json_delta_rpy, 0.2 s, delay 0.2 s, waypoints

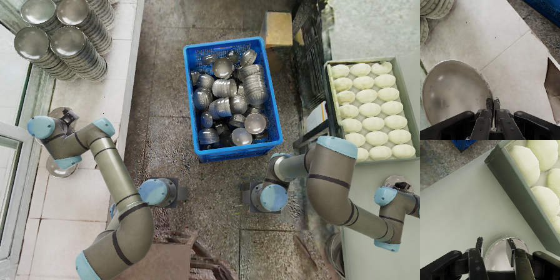R 59 -827 162, 28 -19 -94, 78 -52 34, 37. L 249 650 316, 21 27 -94, -57 -75 -34, 4. Camera -6 -14 1343, 23 3 -97, 5 -100 -2

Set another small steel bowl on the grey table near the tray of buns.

{"right": {"position": {"x": 68.8, "y": 103.5, "z": 35.3}, "rotation": {"roll": 0.1, "pitch": 0.0, "yaw": 24.1}, "grip": 0.41}, "left": {"position": {"x": 26.7, "y": -128.8, "z": -6.0}, "rotation": {"roll": 0.0, "pitch": -0.1, "yaw": -28.2}, "grip": 0.00}}
